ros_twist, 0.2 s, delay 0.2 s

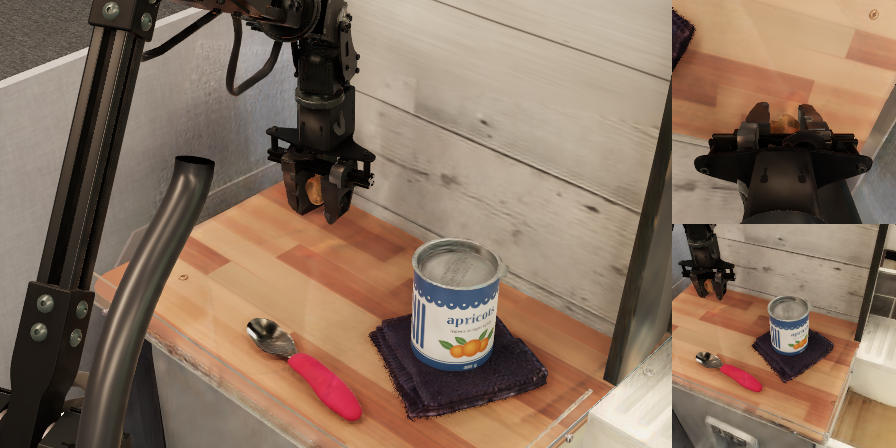R 359 196 61, -1 -2 -100, -31 95 -1, 24. Camera -148 -392 549, 56 62 -55, 75 -67 0

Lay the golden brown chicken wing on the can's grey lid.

twist: {linear: {x: -0.007, y: -0.051, z: 0.017}, angular: {x: 0.01, y: -0.01, z: -0.02}}
gripper: {position: 0.018}
